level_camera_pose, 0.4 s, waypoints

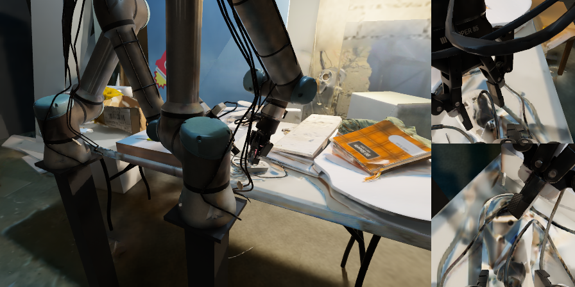R 143 391 778, -31 95 -7, -23 0 97, 47. L 74 358 771, 67 66 -35, -46 0 -89, 0. Camera 437, 0 39 92, 100 0 0
R536598445469595493477500597047 L519590443567566465454500411000

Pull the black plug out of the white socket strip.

R535599444468594493477500597000 L521594441567566465454500411000
